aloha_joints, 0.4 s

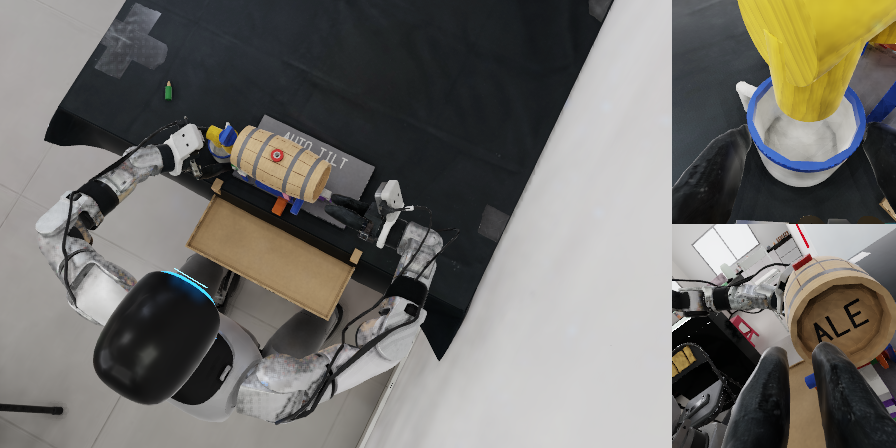R joints -58 -45 50 44 67 19 84, 307 -60 148, -6 100 -6, 83 2 -56, 15. L joints -16 54 -28 20 -43 -2 -28, 319 200 31, 69 -53 -50, -60 -80 2, 67. Camera 101 -177 1220, 16 9 -98, 49 -87 0
[-0.284, 0.941, -0.482, 0.350, -0.755, -0.030, -0.483, 0.86, -1.018, -0.793, 0.875, 0.762, 1.170, 0.324, 1.473, 0.20]

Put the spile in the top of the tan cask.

[-0.160, 1.044, -0.428, 0.231, -0.808, -0.038, -0.473, 0.85, -1.018, -0.793, 0.875, 0.762, 1.170, 0.324, 1.473, 0.19]
